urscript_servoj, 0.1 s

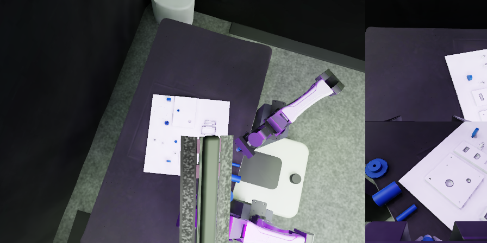R joints 51 54 34 -27 0 0, 157 -52 84, 43 54 -73, 78 -62 0, 13. L joints 0 72 71 -41 1 1, 334 245 212, 74 -2 -68, -3 -100 0, 73. Camera 382 144 1338, 5 -20 -98, -97 -25 1
servoj([0.8970, 0.9469, 0.6005, -0.4637, -0.0022, -0.0001]) # right
rq_move(211) # right
servoj([-0.0065, 1.2601, 1.2363, -0.7224, 0.0112, 0.0163]) # left
rq_move(2) # left

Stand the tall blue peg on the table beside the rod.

servoj([0.9115, 0.9653, 0.4692, -0.3034, 0.0082, 0.0079]) # right
rq_move(255) # right
